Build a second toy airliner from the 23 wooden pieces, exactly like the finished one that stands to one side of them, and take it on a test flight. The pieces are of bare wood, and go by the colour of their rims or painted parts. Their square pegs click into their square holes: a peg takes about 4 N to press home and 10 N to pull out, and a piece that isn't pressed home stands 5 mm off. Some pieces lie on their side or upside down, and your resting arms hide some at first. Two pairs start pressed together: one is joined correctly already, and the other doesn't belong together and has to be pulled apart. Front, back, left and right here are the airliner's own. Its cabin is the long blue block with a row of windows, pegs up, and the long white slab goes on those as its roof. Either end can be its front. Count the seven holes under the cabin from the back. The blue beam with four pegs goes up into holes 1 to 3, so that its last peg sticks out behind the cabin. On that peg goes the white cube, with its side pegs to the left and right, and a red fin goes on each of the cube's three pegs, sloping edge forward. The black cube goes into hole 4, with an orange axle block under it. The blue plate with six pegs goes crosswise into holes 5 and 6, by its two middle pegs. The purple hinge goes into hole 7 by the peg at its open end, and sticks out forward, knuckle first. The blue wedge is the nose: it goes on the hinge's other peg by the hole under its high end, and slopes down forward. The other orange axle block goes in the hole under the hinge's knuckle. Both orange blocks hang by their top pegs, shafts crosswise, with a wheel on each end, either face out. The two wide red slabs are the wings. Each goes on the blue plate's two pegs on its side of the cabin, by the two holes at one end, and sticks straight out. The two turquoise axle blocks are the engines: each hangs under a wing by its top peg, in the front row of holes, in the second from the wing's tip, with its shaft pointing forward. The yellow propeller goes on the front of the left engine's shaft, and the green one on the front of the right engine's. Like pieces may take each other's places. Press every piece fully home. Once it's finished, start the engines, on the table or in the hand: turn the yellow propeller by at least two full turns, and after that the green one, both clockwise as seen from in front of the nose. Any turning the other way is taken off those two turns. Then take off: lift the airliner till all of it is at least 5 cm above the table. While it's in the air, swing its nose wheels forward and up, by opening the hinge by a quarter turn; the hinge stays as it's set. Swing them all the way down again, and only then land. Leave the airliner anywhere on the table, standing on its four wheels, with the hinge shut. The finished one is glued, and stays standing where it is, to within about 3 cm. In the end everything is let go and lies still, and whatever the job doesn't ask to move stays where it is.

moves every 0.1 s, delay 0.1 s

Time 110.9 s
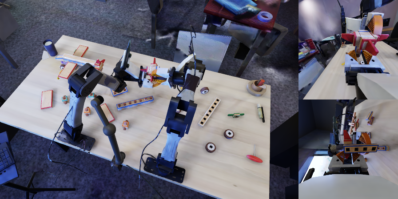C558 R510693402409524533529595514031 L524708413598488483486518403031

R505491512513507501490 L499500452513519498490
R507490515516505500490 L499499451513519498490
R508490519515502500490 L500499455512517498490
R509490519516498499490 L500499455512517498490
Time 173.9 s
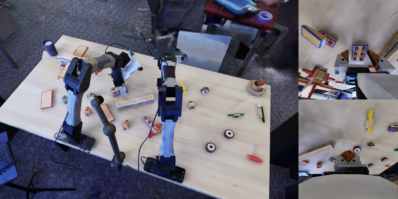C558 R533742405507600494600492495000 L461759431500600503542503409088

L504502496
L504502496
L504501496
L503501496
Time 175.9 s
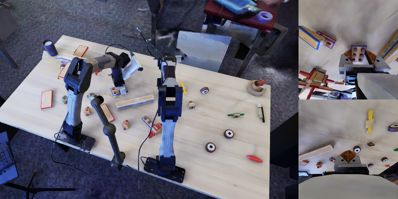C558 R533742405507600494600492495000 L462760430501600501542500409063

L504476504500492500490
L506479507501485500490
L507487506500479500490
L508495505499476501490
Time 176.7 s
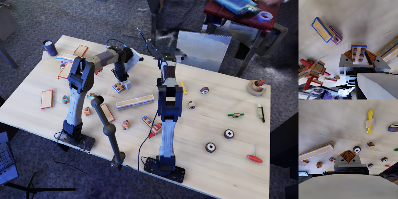C558 R533742405507600494600492495000 L466754435500600500568500426063

L511502503500480500490
L508504501500486500490
L505505500501491499490
L504506501501493499490
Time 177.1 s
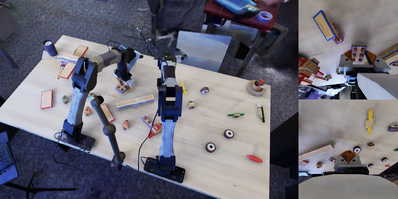C558 R533742405507600494600492495000 L469756436500600500580500440063

L505507501501495499490
L504510500501496500490
L504512499501496500490
L504510499
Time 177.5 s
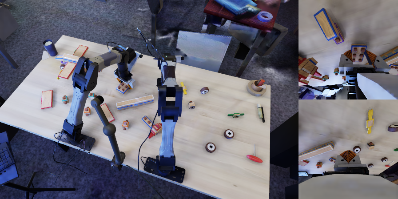C558 R533742405507600494600492495000 L470757436500600500583500444063

L503508498
L502505499
L501504499
L500504499
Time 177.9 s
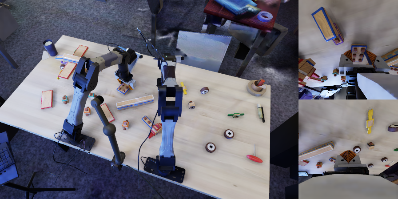C558 R533742405507600494600492495000 L470759436500600500584500446063

L500504498
L500503498
hold
hold
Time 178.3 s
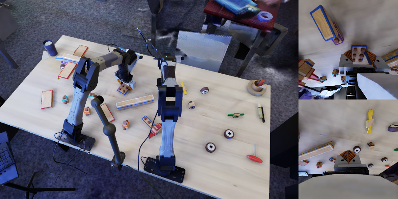C558 R533742405507600494600492495000 L470760436500600500584500446063

hold
L500500499500501500521
L500500499500501500521
L500500499500501500519
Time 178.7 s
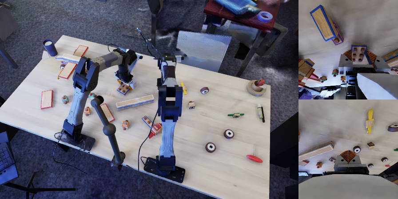C558 R533742405507600494600492495000 L470760436500600500584500446072

L500497501
L500496503
L500496503
L500487502
L500478502
L500465509503497499500
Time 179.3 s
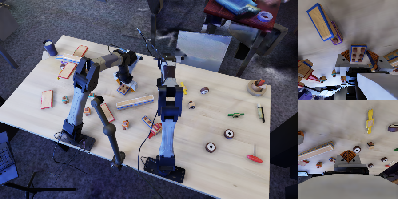C558 R533742405507600494600492495000 L470760435500600500584500446082

L499454517506494498500
L495452528509489496500
L491453533511484496500
L485458537512481495500
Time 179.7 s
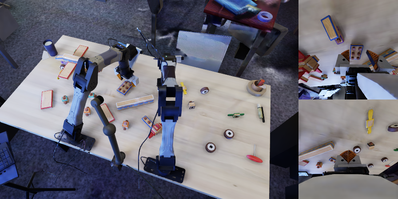C558 R533742405507600494600492495000 L472751440503600505586500449082

L483461539514480496500
L483467538514480496500
L485470539515481495500
L490475531513485496500
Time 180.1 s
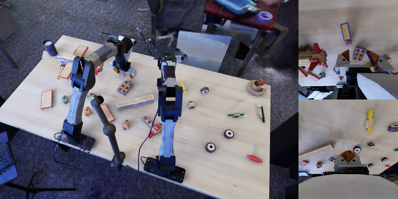C558 R533742405507600494600492495000 L468744449504599514593501464082

L491478532514486495475
L492480532514487495475
L492481532514488495485
L491484526511490496500
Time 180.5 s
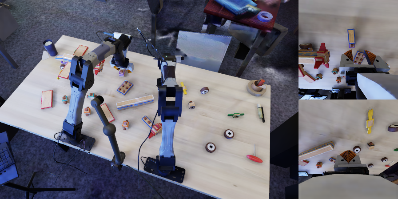C558 R533742405507600494600492495000 L466742456505597522597500475058

L491490521509492497500
L493493518508493498500
L494494516508494498500
L494493517508494498500
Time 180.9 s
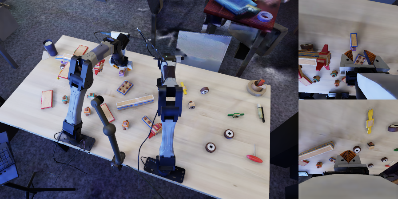C558 R533742405507600494600492495000 L465743460506596527598499480057

L494494517507494498500
L493493518507494498500
L493494517507494499500
L493494514506495499500
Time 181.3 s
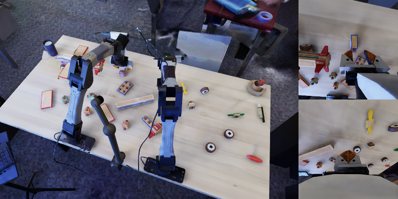C558 R533742405507600494600492495000 L465744462506595529599499483057

L493494511505496500500
L493493510505496500500
L493493510504497500500
L493493509504497500500
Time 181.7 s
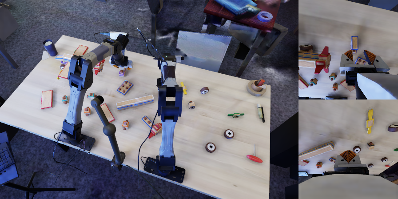C558 R533742405507600494600492495000 L465745463506595531599499484057

L494492508504497499500
L497493506503498499500
L499493503
L501494501
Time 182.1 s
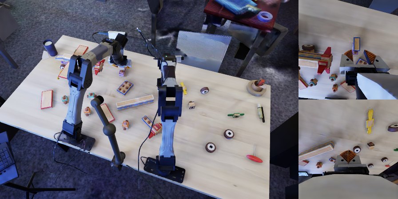C558 R533742405507600494600492495000 L463744465505594533599499487057

L501495501
L501497500
hold
hold
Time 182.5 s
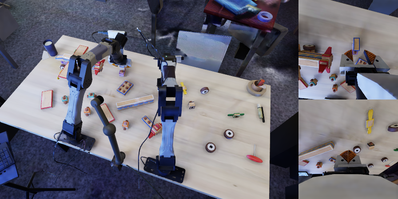C558 R533742405507600494600492495000 L463743465506594534599499487057

hold
L501505504
L500509506
L500512508501500500500
L500515508
L500519506
L500523504
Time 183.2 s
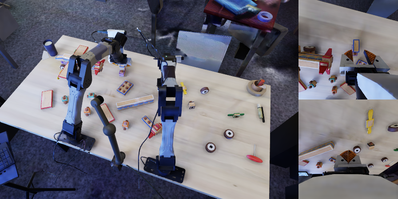C558 R533742405507600494600492495000 L464742467507593537599498487057

L499526502497501502500
L498529502496501503500
L498531501496501503500
L498531499495500503500
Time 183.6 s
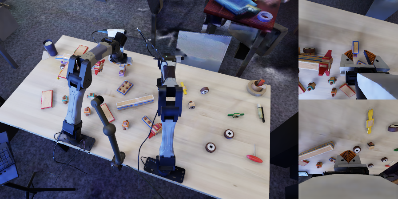C558 R533742405507600494600492495000 L464742469508592539599497487057

L497529499495500503500
L497528498495501503500
L497527498495501503500
L497527498495501503500
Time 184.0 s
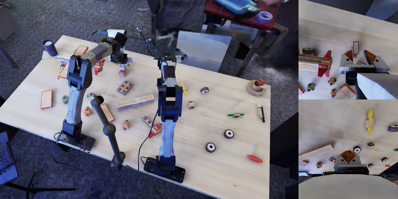C558 R533742405507600494600492495000 L464743469508592539599497487057

L497524497495501503500
L498516497497501502500
L499505498
L500498500
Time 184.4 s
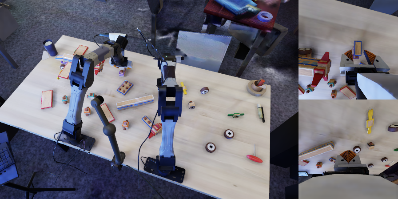C558 R533742405507600494600492495000 L464750468505594534599499487057

L501496501
L501496501
L500496501
L500496500
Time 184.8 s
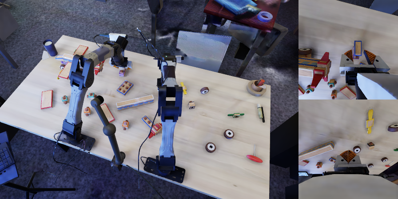C558 R533742405507600494600492495000 L464751468506594534599499487057

L500496500
L500496500
L500496500
L500496500
L500496500
L500496500
L500497500
L500497500
L500497500
L500497500
L500497500
L500497500
L500498500
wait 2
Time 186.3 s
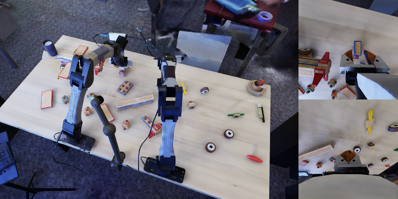C558 R533742405507600494600492495000 L464750468506594535599499487057

hold
L500501500499500500460
L500501500499500500460
L500501500499500500460
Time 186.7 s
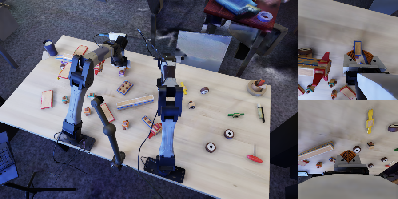C558 R533742405507600494600492495000 L464750468506594535599499487035

L501500500500500500470
L501500500500500500470
L501500500500500500470
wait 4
L501488499
L502475498
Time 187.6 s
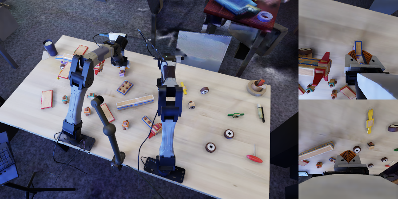C558 R533742405507600494600492495000 L463750468506594535599499487031

L503463487498493499490
L504457476497486498490
L500464464495479498490
L499468456494476499490
